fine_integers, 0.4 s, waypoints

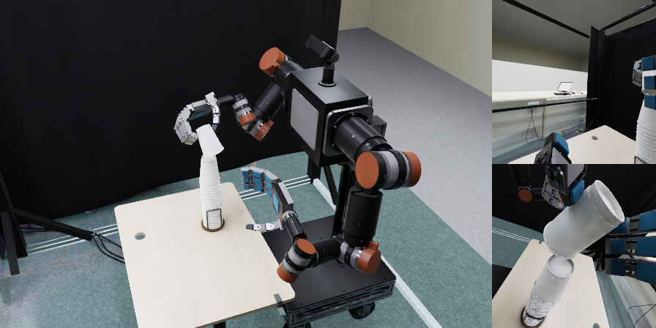R 467 -112 495, -14 78 -61, -95 7 30, 53, tips -99 -58 141, -113 -131 143, -81 -140 137, -54 -156 134. L 436 294 397, 98 -19 -9, -11 -83 55, 144, tips -104 36 147, -157 205 127, -127 222 126, -95 234 127. Camera 870 1474 1454, -28 -78 -56, -94 34 0
46662,-11159,49466,-15685,19393,10677,5325,-9908,-5766,14074,-11255,-13084,14274,-8104,-13991,13746,-5438,-15592,13424,43581,29381,39659,19674,3863,16915,14446,-10446,3572,14703,-15704,20481,12687,-12688,22161,12616,-9458,23446,12680

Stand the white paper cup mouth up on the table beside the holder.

48961,-10150,50912,-13027,17567,17116,5263,-9939,-5717,14100,-11283,-13123,14280,-8117,-14011,13751,-5460,-15631,13437,43684,19052,45004,17702,3405,16659,14449,-10441,3548,14708,-15691,20462,12700,-12681,22149,12623,-9458,23447,12679
